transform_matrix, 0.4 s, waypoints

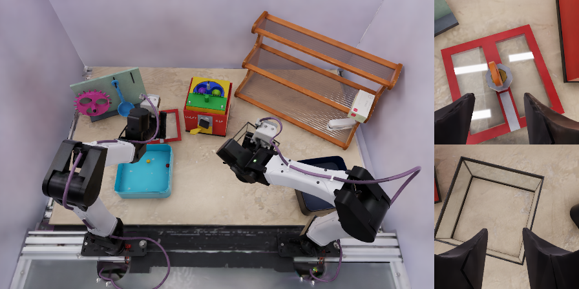R 281 -143 133, 80 -34 -49, -40 -92 -2, 41. L 422 213 69, 85 -13 -50, -16 -99 -1, 57. Camera -155 3 963, 48 -2 -88, 0 -100 2
right matrix: 0.447 -0.401 0.800 0.281 -0.213 -0.916 -0.340 -0.143 0.869 -0.018 -0.495 0.133; gripper: 0.041
left matrix: 0.496 -0.156 0.855 0.422 -0.083 -0.988 -0.132 0.213 0.865 -0.005 -0.502 0.069; gripper: 0.057

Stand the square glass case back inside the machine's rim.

right matrix: 0.320 -0.649 0.690 0.259 -0.290 -0.761 -0.580 -0.167 0.902 -0.014 -0.432 0.107; gripper: 0.042
